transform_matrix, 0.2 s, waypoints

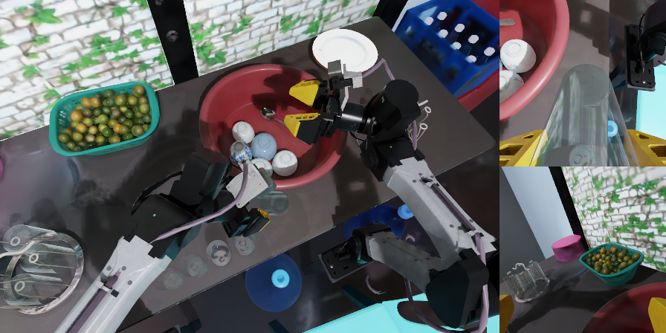R 315 -217 352, 60 80 5, 77 -56 -31, 93. L 184 -76 248, -6 -70 -71, -98 -8 16, 52. Camera 41 4 808, 37 -17 -91, -41 -91 0
right matrix: 0.221 0.769 0.599 0.315 -0.223 -0.558 0.799 -0.217 0.949 -0.311 0.048 0.352; gripper: 0.093
left matrix: 0.172 -0.983 -0.059 0.184 -0.705 -0.081 -0.705 -0.076 0.688 0.163 -0.707 0.248; gripper: 0.052

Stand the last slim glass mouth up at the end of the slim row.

right matrix: -0.092 0.770 0.632 0.311 0.011 -0.634 0.773 -0.241 0.996 0.078 0.050 0.365; gripper: 0.094
left matrix: -0.076 -0.996 0.055 0.169 -0.919 0.048 -0.390 -0.108 0.386 -0.081 -0.919 0.226; gripper: 0.046
